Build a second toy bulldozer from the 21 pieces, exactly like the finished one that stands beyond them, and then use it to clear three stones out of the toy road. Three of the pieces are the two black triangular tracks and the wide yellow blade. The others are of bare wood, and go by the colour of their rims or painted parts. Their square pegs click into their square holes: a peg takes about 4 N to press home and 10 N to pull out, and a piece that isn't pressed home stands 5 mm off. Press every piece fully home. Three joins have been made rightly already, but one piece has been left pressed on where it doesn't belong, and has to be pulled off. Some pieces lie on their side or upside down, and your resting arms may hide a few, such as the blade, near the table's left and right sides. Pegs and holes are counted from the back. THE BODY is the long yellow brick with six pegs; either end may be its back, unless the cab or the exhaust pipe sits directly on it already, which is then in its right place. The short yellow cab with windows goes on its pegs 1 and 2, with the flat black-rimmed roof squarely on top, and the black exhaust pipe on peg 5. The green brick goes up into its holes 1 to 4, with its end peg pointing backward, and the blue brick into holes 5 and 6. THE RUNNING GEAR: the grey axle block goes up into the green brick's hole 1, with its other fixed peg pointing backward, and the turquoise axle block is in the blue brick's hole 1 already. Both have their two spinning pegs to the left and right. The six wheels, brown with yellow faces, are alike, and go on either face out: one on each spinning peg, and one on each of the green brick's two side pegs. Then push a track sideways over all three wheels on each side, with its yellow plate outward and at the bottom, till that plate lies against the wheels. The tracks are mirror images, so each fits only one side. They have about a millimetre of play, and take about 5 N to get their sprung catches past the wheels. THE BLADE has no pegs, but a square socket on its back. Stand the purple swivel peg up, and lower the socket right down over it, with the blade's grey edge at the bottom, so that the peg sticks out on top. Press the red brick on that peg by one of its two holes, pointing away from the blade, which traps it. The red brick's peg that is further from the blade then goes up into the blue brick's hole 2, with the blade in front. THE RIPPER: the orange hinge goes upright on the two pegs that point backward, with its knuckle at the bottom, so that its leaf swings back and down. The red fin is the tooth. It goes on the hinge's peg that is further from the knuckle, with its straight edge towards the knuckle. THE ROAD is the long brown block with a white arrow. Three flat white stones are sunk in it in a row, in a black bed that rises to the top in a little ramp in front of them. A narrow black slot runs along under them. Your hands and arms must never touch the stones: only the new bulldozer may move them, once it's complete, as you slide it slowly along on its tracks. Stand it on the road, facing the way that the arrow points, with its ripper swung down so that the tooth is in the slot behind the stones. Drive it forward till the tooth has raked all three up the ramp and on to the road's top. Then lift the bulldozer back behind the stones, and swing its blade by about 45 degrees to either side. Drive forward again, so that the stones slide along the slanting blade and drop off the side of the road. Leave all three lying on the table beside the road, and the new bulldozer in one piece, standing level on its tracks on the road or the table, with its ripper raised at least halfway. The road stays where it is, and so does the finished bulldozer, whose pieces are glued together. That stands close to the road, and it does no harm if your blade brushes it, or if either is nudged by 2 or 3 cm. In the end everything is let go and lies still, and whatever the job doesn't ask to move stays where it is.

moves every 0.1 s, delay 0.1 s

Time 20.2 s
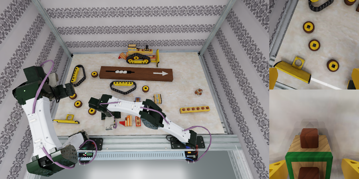C560 R461709317499600501401499489066 L401648329483588543593500537093

R502494500
R501494500
R501494500
R501494500
R501494500
R501494500
R501494500
R501494500
R500494500
R500495500
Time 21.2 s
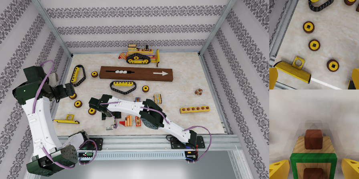C560 R462709317499600501401500489066 L401648329483588543593500537093

R499495501
R499495501
R499495501
R499495501
R499495501
R499495501
R499495501
R498495501
R498496501
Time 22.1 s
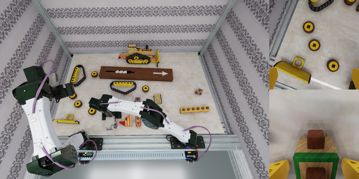C560 R462708317500600501401500489066 L401648329483588543593500537093

R498497501
R498497501
R498497501
R498497501
R498497501
R498497501
R498497501
R498498501
R498498501
R498498501
R498498501
R498498501
R498498501
R498498501
R498498501
R498498501
R498498501
R498498501
R498498501
R498498501
R498498501
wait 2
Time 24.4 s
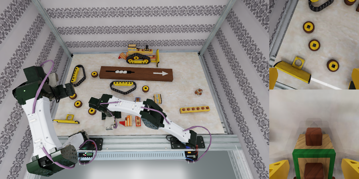C560 R462707317499600501401499490066 L401648329483588543593500537093

R500500500500500500460
R500500500500500500460
R500500500500500500460
R500500500500500500469
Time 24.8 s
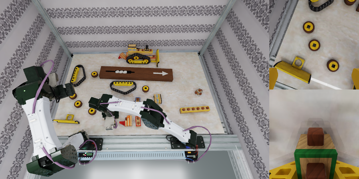C560 R462707317499600501401499490031 L401648329483588543593500537093

R500500500500500500470
R500500500500500500470
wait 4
R500492500
R500484500
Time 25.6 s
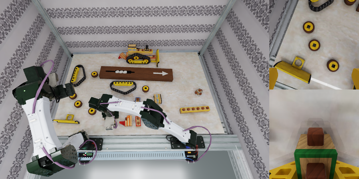C560 R462707317499600501401499490031 L401648329483588543593500537093

R498472503501502502490
R498466504502504503490
R496470509503509505490
R493473513505514507490
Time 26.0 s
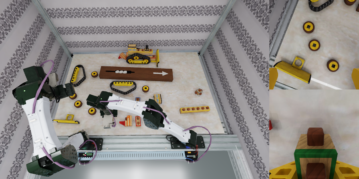C560 R459698318494600503400494492031 L401648329483588543593500537093

R490476517507518510490
R487476520508520513490
R484475523508521515490
R481476525508522517490
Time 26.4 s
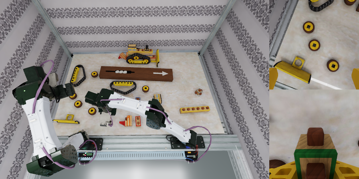C560 R457689321487599510401486508031 L401648329483588543593500537093

R480479526508522518490
R480480526508522518490
R479478526507522519490
R478474526507522521490
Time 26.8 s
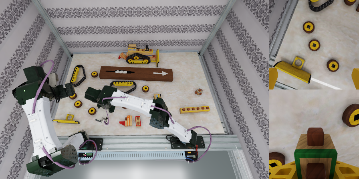C560 R454683326477595519408473527031 L401648329483588543593500537093

R479472527507522522490
R480470527507522522490
R480468527506521523490
R480468527506521524490
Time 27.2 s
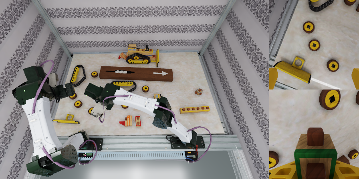C560 R452676330468591527418459541031 L401648329483588543593500537093

R484472527505522523490
R485474527504523523490
R486479527503524523490
R488482527503524523490
